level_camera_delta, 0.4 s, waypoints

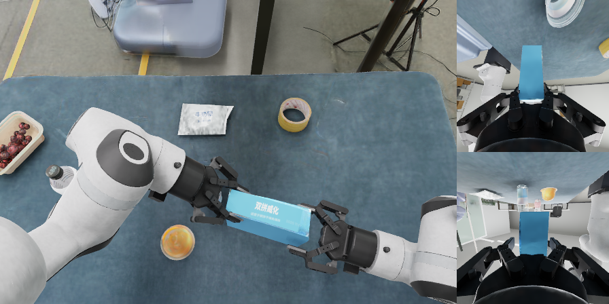R 126 688 132, -95 0 31, -31 0 -95, 80. L 6 638 168, 77 60 -24, 29 0 96, 43. Camera 871, -2 91 41, 100 2 0

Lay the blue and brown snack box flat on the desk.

R500501499499500500460 L500500500500500500460
